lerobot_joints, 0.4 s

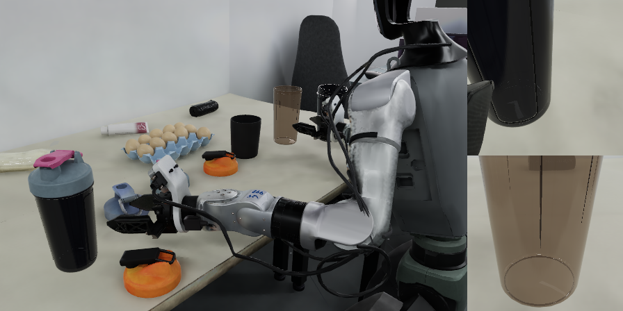R joints -11 -2 -20 -2 3 2 19, 360 -230 72, 100 -2 0, -2 -100 0, 82. L joints 3 38 24 -2 -39 7 15, 288 407 83, 85 50 -13, 50 -86 -6, 72. Camera -230 706 411, 63 -68 -37, -73 -68 0
{"right_j1.pos": -11.4, "right_j2.pos": -2.1, "right_j3.pos": -20.0, "right_j4.pos": -1.5, "right_j5.pos": 3.0, "right_j6.pos": 2.2, "right_j7.pos": 18.6, "right_grip.pos": 100, "left_j1.pos": 3.0, "left_j2.pos": 38.3, "left_j3.pos": 24.3, "left_j4.pos": -2.2, "left_j5.pos": -38.6, "left_j6.pos": 7.2, "left_j7.pos": 15.1, "left_grip.pos": 87}

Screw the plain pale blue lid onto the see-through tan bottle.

{"right_j1.pos": -11.4, "right_j2.pos": -2.1, "right_j3.pos": -20.0, "right_j4.pos": -1.5, "right_j5.pos": 3.0, "right_j6.pos": 2.2, "right_j7.pos": 18.6, "right_grip.pos": 100, "left_j1.pos": -0.1, "left_j2.pos": 53.7, "left_j3.pos": 21.0, "left_j4.pos": 4.6, "left_j5.pos": -46.7, "left_j6.pos": 18.7, "left_j7.pos": -9.4, "left_grip.pos": 83}
